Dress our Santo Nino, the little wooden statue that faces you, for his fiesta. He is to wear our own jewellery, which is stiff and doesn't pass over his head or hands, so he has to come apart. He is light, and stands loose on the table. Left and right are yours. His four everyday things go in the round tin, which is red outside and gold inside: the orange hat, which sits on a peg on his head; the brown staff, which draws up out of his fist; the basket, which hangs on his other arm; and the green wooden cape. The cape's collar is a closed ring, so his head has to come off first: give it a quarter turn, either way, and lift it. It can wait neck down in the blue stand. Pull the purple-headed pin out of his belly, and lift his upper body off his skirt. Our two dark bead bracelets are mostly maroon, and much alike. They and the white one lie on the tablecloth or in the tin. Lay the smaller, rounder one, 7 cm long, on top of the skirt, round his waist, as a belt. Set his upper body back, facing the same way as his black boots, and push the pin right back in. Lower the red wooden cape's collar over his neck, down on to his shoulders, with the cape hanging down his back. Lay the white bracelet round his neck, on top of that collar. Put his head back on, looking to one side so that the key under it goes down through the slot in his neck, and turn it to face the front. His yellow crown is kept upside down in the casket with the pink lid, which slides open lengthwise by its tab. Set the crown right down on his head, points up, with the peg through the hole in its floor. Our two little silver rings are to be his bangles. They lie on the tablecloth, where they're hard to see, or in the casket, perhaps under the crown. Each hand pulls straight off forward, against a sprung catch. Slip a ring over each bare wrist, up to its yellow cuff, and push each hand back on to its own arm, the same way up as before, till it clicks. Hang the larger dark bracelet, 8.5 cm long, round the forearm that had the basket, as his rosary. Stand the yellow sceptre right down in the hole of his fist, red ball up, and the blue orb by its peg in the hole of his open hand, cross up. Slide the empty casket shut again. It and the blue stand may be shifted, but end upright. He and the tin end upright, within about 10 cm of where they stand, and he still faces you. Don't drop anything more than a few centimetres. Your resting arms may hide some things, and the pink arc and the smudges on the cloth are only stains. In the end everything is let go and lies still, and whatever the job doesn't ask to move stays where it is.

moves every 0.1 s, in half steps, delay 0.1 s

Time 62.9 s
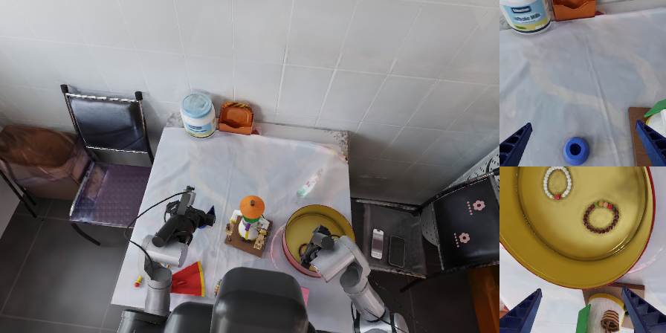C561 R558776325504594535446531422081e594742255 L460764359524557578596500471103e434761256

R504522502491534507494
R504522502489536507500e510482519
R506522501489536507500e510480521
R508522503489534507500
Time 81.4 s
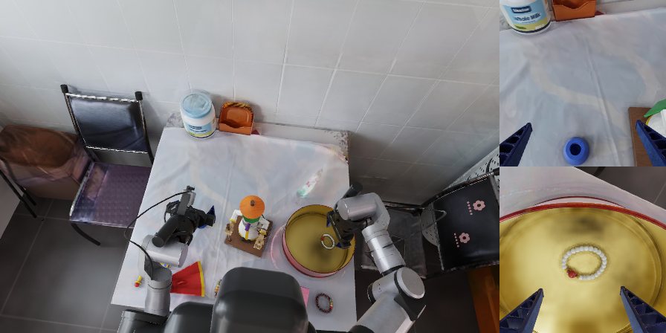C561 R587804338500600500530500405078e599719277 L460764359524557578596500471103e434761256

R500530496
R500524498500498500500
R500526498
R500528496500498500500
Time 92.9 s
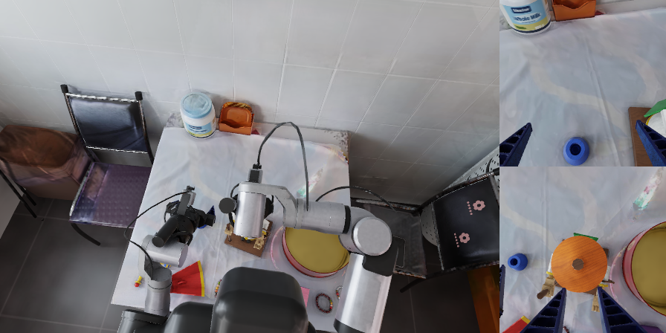C561 R507734345505588547599501487033e565670299 L460764359524557578596500471103e434761256

R494500503
hold
hold
hold
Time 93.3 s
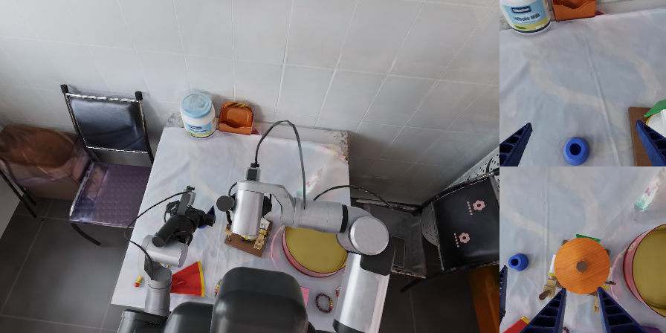C561 R506734345505588547599500488033e564671300 L460764359524557578596500471103e434761256

R501520510
R504536518
R506536515
R503528514
R501526512
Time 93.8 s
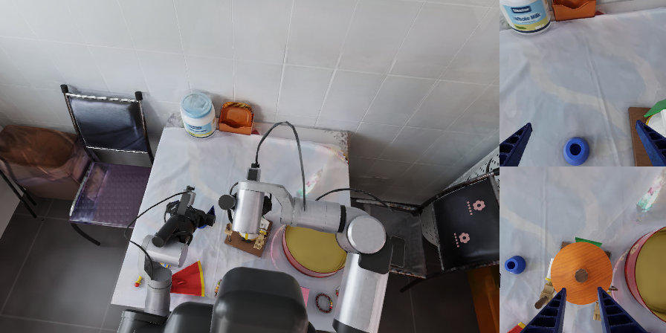C561 R507740349505588547599501488033e564673300 L460764359524557578596500471103e434761256

R503522510
R501518508
R501510506
R500510504
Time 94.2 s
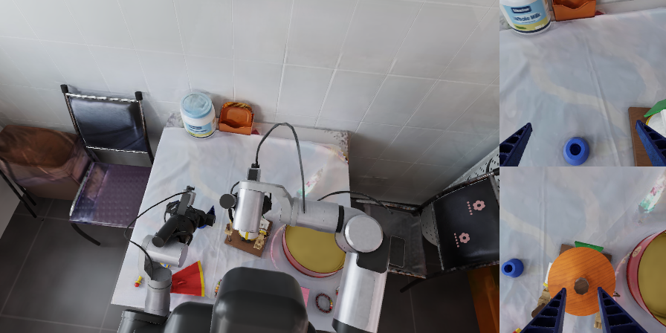C561 R507744350505588547599500488033e564675301 L460764359524557578596500471103e434761256

R501510506
R501512506
R501512506
R501512506
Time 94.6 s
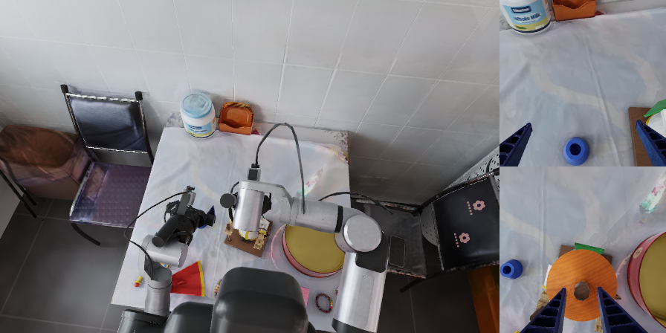C561 R507745351505588547599501488033e564676301 L460764359524557578596500471103e434761256

R500508504
R500504502502500500494
R500502500502500500494
R500502498500500500488
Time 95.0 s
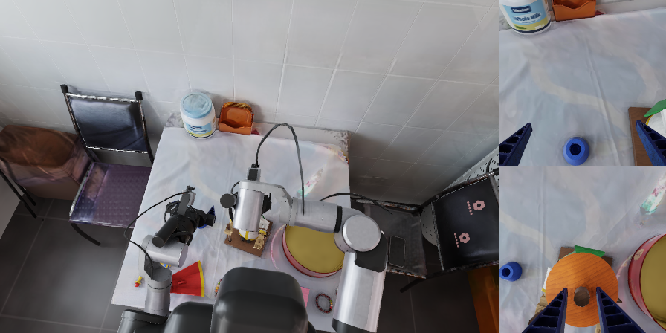C561 R507746352505588547599500488028e564677301 L460764359524557578596500471103e434761256

R500502500500500500488
R502502500500500500488
R502502500500500500490
R500502500500500500492
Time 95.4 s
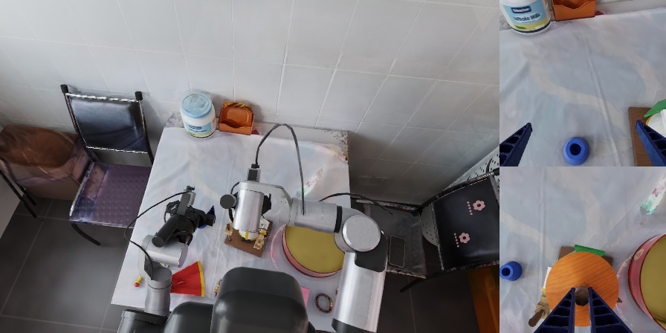C561 R507746352505588547599500488015e564677301 L460764359524557578596500471103e434761256

R500502500500500500495
R500502500500500500495
R502502500500500500504
hold
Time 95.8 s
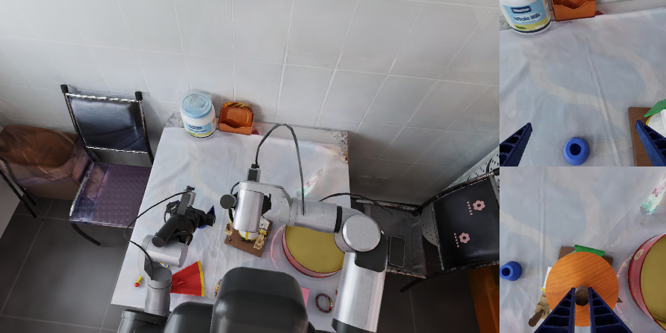C561 R507746352505588547599500488015e564676301 L460764359524557578596500471103e434761256

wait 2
R500488500
R500476500
R502466500500502502500
R504464498500504502500
R514474484500518504500
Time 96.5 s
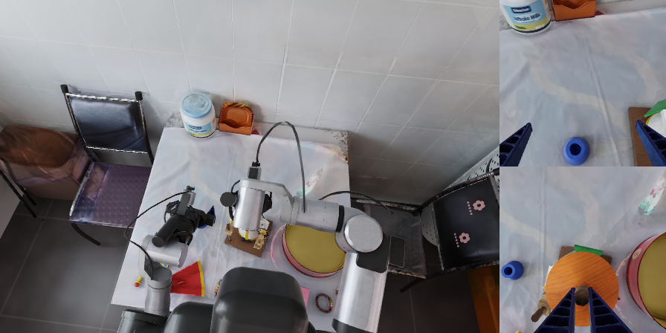C561 R508742351506588547599501487015e565674301 L460764359524557578596500471103e434761256

R525482473501532508500
R531490467501534508500
R531492467501532506500
R537496466500532504500
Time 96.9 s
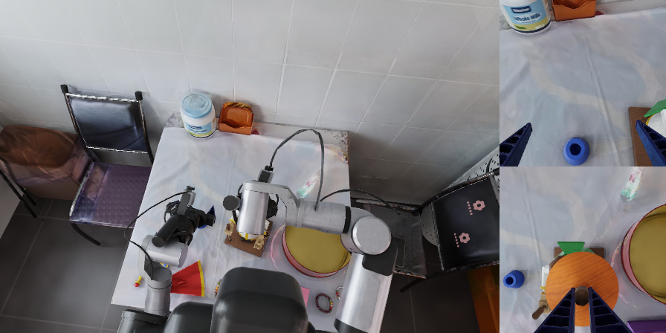C561 R514740345513588545592506462015e568672299 L460764359524557578596500471103e434761256

R541496470500534504500
R551504470498534502500
R559510470498534498500
R538508482498520498500e513478489
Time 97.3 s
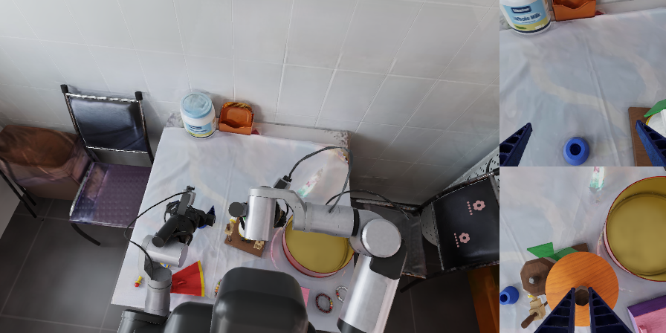C561 R525740339523589540579507439015e572671298 L460764359524557578596500471103e434761256

R537514488498514496500e509478489
R555520490499520492500
R561528484497520490500
R553538484497520494500
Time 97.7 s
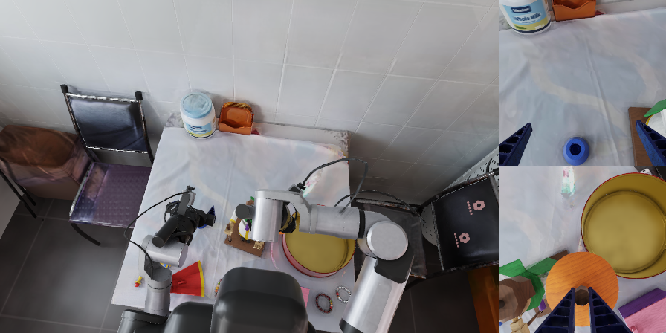C561 R535745336531588535571503429015e575670296 L460764359524557578596500471103e434761256

R549548489498520496500
R547554487498518496500e512508497
R543556487498518498500e510508497
R541556490500518498500
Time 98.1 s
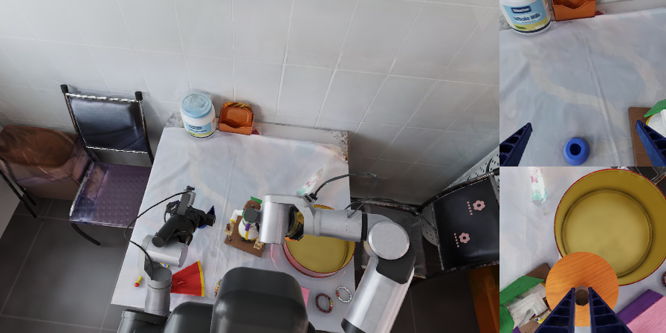C561 R544756333537588529560501420015e579673296 L460764359524557578596500471103e434761256

R539560490500518498500
R521536492498508498500
R519536492498508500500
R525550493500514500500
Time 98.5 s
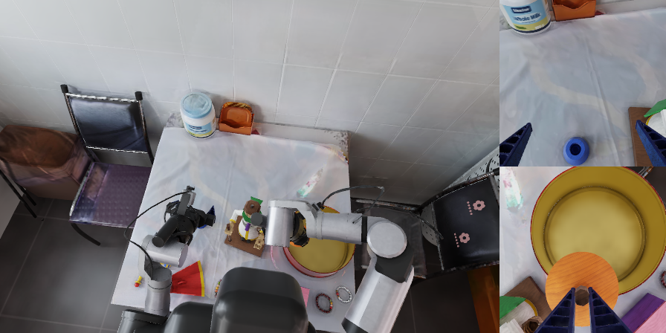C561 R549765332540588525552500415015e581678296 L460764359524557578596500471103e434761256

R535564488500516500500
R520536496500508500500
R517538494500508500500
R520554496500512500500
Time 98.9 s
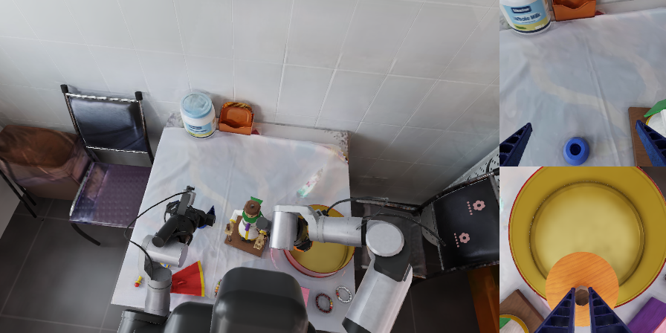C561 R554775331542588522545501410015e583683296 L460764359524557578596500471103e434761256

R525568489498512500500
R514538497500508500500
R506540497
R500560502
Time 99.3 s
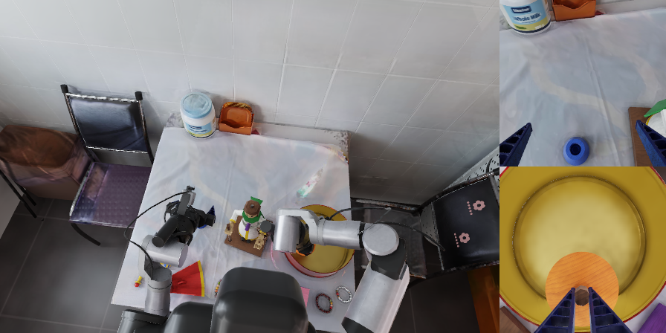C561 R558786330543588519539501408015e583690296 L460764359524557578596500471103e434761256

R504570496e494558501
R502562500e496556498
R498550500
R498540502
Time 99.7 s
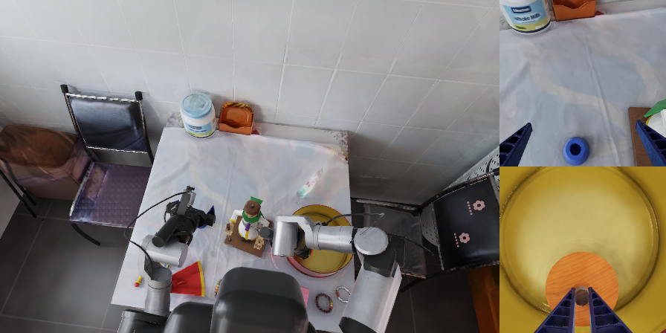C561 R558799329543588519539500408015e582699297 L460764359524557578596500471103e434761256

R502530500
R502524500
R500520502
R498518502
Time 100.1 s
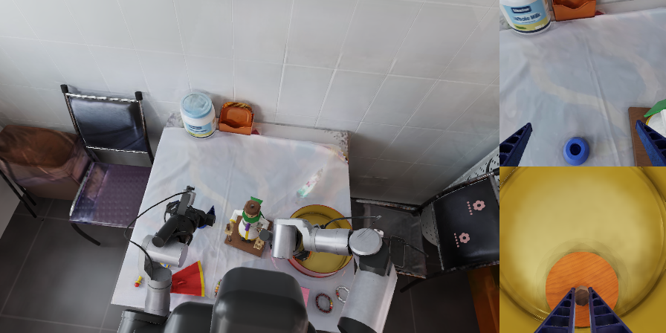C561 R558804329543588518539500408015e580703297 L460764359524557578596500471103e434761256

R498514502
R500512502e502520496
R500512502e501520494
R498512500
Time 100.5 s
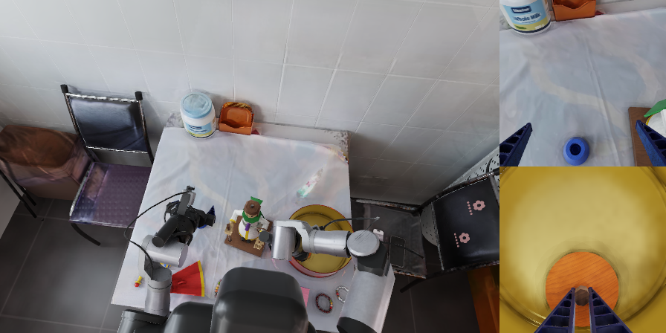C561 R558808329543588518539500408015e580705296 L460764359524557578596500471103e434761256

R498510504
R498506504
R498500502500500500514
R498498502500500500512
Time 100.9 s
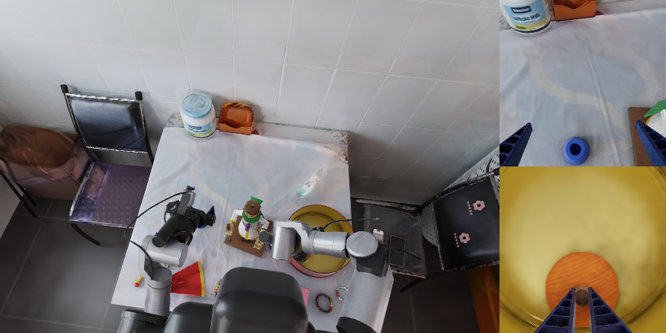C561 R558809329543588518539500408019e580707296 L460764359524557578596500471103e434761256

R498498502500500500507
hold
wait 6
R500460500
R498420500
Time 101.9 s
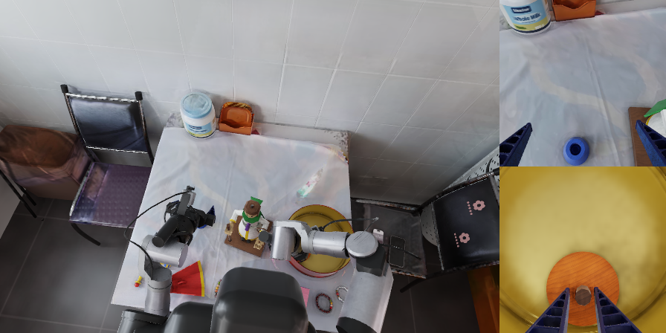C561 R558806328544588517539499408026e580705296 L460764359524557578596500471103e434761256

R474418503506482499506
R449434497510466501506
R441448492508462501500e498484502
R443454496508464499500e494490505
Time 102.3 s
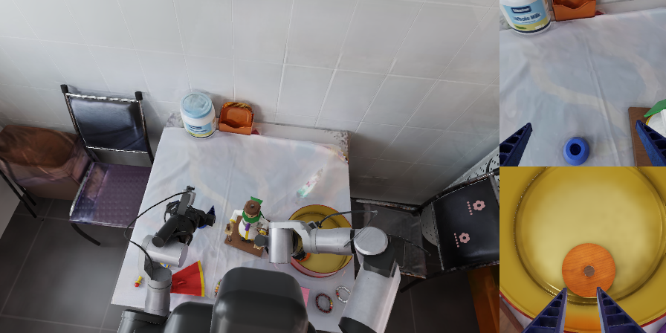C561 R550791329539587530555504417031e581697297 L460764359524557578596500471103e434761256

R443462496508464501500
R443462498510462501500
R448462499510464499500
R450464501508464499500
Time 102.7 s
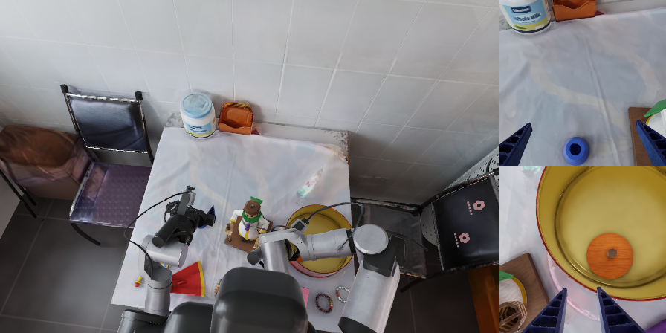C561 R539783328530584545575509434031e579694298 L460764359524557578596500471103e434761256

R454464507510464497500
R457464509510462497500
R459464510510462497500
R463464514510464499500
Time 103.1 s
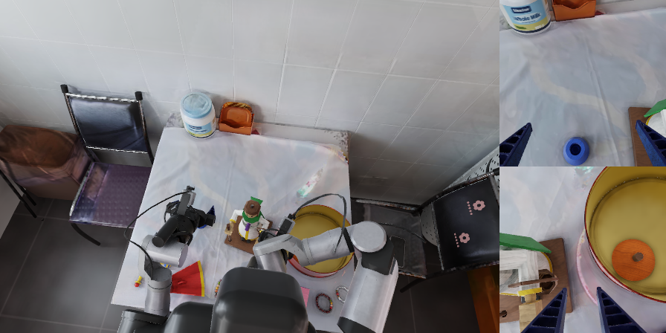C561 R529775330517580557590510458031e577689299 L460764359524557578596500471103e434761256

R465466514510466497500
R465468514510466497500
R463472510512464497500
R463476508512466497500e510498495
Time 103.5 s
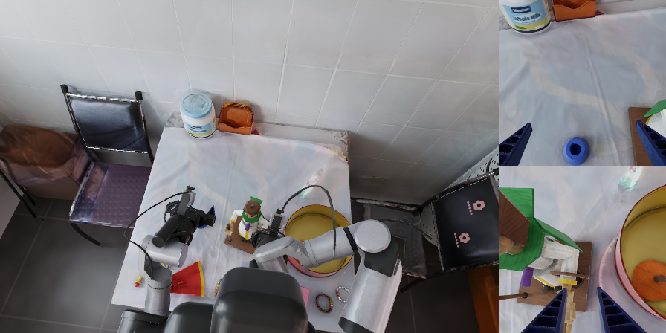C561 R521768334503575566598511483031e578685299 L460764359524557578596500471103e434761256

R458480502512466497500e510504497
R456482501512466499500
R455488495512466499500
R455490495512466499500
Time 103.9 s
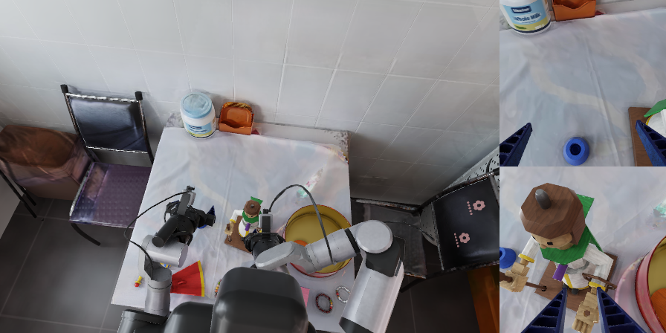C561 R512764334487569571599509510031e578685298 L460764359524557578596500471103e434761256

R453494493512466499500
R453494493514466499500
R455498489514468497500
R461500488510474497500e502524500
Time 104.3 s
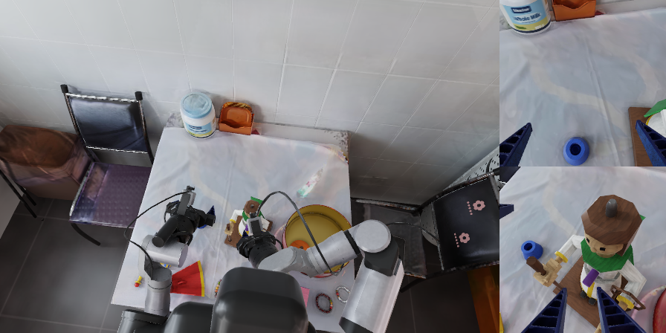C561 R501763333470562573594505535031e578686298 L460764359524557578596500471103e434761256

R469500489508480499500e508526499
R483500494504490502500
R485502494502490500500
R483502494504488500500
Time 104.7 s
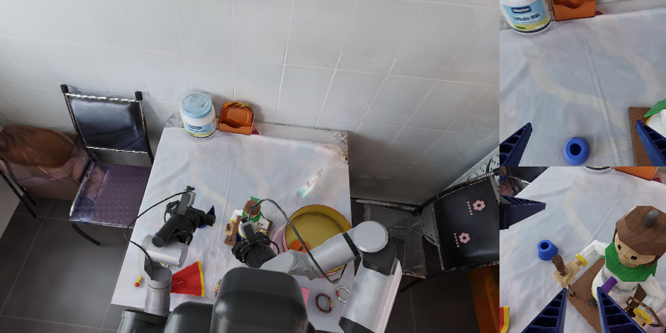C561 R497762332462559571589503545031e579689298 L460764359524557578596500471103e434761256

R483502496504490500500
R487504495502492500500
R488502497504492500500e508518497
R490502497504492500500e510522497
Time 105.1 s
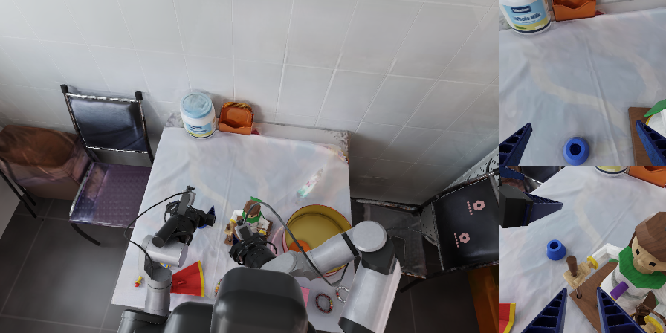C561 R493763331457557570586501551031e579690298 L460764359524557578596500471103e434761256

R490500497502494502500
R492498499502494500500
hold
hold
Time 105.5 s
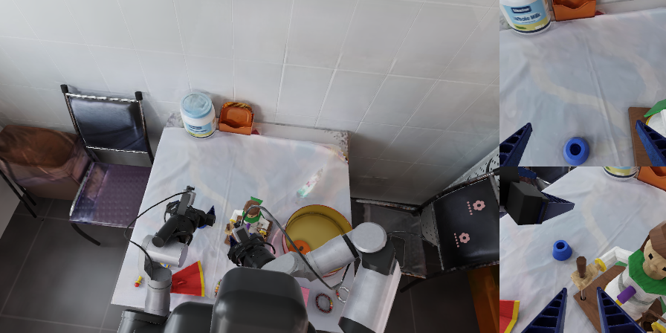C561 R491762331455556569584500555031e579692298 L460764359524557578596500471103e434761256

hold
hold
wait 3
R490512515
R481520528502500502500
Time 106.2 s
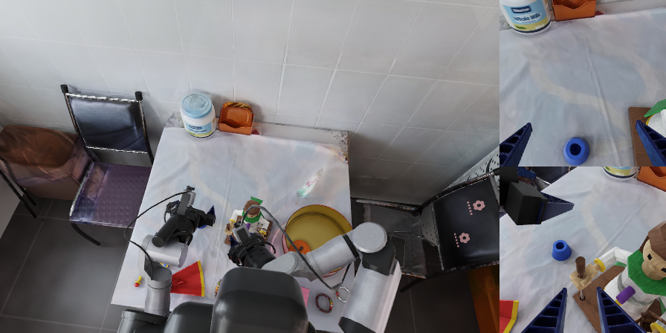C561 R491763332455556569584500555031e579692298 L460764359524557578596500471103e434761256

R482520524
R486518520
R486516518
R489514513e496526500
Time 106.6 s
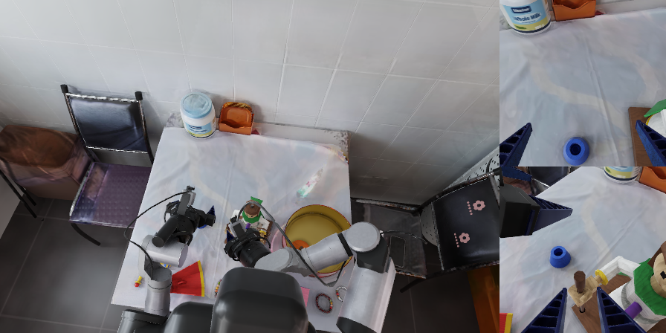C561 R488766337454555570584500554031e577695299 L460764359524557578596500471103e434761256

R491512509e498526498
R492504505
R492502505
R492506505
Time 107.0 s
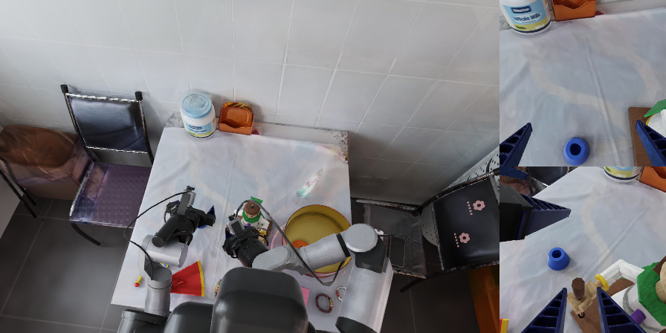C561 R487768339455555570584500554031e576698299 L460764359524557578596500471103e434761256

R491508507
R493508507
R492506505
R494504503
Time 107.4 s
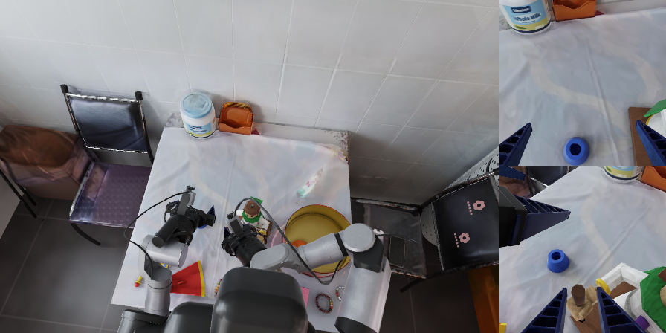C561 R486769341455555570584500554031e575698299 L460764359524557578596500471103e434761256

R496502498500500500494
R498502498500500500494
R498502496500500500488
R498502496500500500488
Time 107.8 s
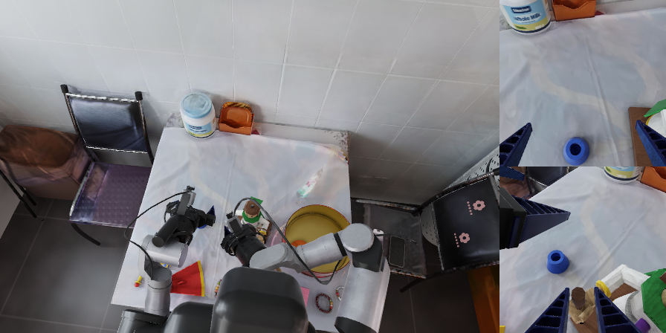C561 R486769341455555570584500554022e575699300 L460764359524557578596500471103e434761256

R498502496500500500488
R498502496498500500491
R498502496498500500493
R498502496498500500493
